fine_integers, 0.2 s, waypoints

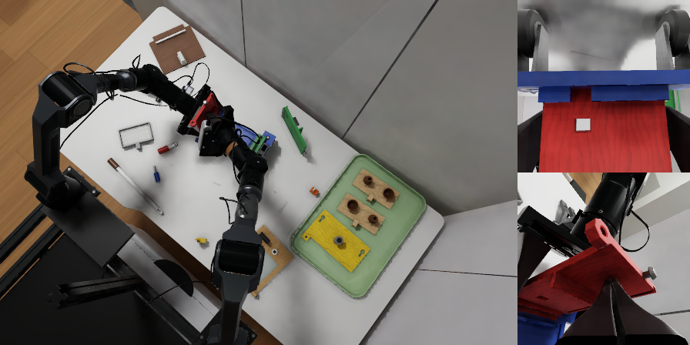R 410 109 178, 25 92 -31, 55 13 82, 0. L 417 117 90, 18 -83 -52, 98 21 0, 99. Camera 204 -239 1191, 16 14 -98, 64 -77 0
41003,10940,17774,-9310,-22464,-17408,0,41692,11680,9008,14050,17299,-7811,9876

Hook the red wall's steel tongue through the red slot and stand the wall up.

41763,10321,16897,-9895,-22632,-17206,0,41616,11501,9379,13976,17200,-7928,9975
